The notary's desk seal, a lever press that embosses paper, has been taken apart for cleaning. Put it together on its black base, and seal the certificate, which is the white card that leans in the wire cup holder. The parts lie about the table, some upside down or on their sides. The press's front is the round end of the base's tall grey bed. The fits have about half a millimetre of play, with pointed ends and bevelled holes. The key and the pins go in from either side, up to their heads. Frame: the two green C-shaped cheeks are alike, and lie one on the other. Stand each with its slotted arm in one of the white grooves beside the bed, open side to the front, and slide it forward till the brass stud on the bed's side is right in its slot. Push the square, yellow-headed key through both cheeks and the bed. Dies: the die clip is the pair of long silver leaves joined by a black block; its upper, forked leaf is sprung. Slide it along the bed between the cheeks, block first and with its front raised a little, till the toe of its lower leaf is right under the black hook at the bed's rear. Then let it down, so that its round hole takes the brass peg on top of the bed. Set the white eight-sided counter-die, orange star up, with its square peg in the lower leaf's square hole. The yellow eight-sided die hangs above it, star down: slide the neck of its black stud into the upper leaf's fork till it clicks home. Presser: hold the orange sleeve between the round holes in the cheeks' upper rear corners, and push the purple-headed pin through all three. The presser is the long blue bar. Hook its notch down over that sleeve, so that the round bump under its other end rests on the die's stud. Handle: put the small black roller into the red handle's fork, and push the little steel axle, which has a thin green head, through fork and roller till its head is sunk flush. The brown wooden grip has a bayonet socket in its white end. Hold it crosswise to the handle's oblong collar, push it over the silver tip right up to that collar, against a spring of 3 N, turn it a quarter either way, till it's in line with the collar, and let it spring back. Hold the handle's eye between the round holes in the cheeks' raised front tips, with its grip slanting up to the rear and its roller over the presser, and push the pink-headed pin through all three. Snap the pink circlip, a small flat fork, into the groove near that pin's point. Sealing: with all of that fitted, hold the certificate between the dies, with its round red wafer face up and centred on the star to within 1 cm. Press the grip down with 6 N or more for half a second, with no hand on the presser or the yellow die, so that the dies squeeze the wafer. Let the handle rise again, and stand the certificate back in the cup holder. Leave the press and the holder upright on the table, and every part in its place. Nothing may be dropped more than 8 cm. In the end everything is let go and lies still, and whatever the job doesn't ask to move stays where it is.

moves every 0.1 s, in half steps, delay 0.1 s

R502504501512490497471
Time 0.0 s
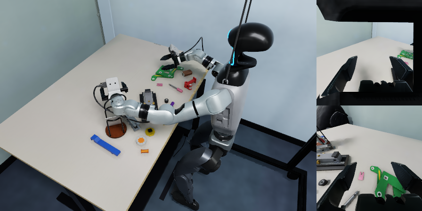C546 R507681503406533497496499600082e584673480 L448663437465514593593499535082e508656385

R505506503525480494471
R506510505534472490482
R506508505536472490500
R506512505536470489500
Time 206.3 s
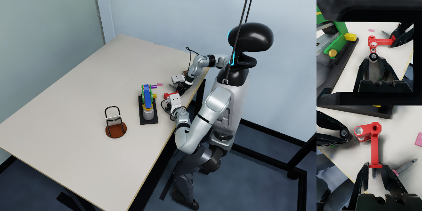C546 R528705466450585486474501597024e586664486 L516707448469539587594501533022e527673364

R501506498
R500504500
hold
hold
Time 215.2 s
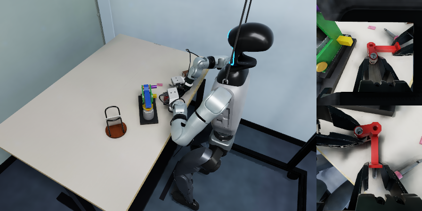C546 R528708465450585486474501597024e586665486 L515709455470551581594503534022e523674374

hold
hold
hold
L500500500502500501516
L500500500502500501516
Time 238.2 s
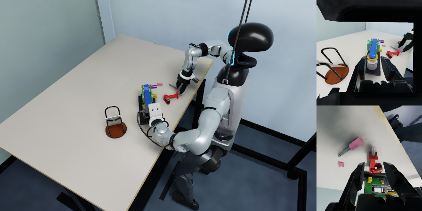C546 R530697468477597493525500403044e574645490 L491678414469517593595500531036e530641345

hold
hold
R496516498
R492530498
R491536500
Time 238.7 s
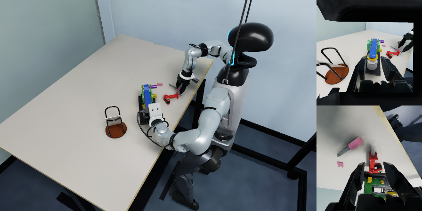C546 R530699467477597493526499403044e574646490 L491678414469517593595500531036e530641345

R492532503503504499500
R496528503
R496524503
R500518504
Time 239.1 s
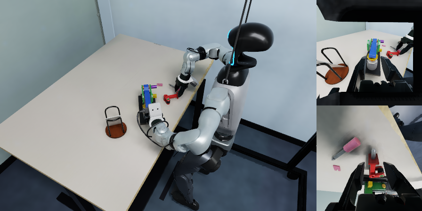C546 R528703467477597493524499403044e573649489 L491678414469517593595500531036e530641345

R499516502
R500518500
R500514500
R501516503
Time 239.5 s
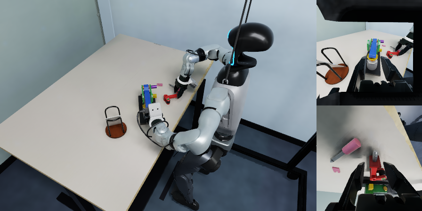C546 R528706467477597494524500403044e572650488 L491678414469517593595500531036e530641345

R502516501
R502514501
R502508501
R504506502500500500460
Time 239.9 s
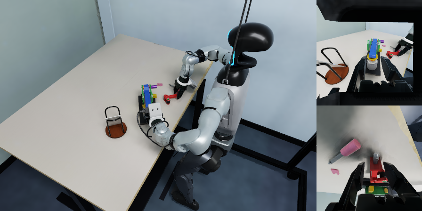C546 R527707468476597494524500403044e572651488 L491678414469517594595500531036e530641345

R504506500500500500460
R504504500500500500470
R504504500501500498477
R504504500501500498477
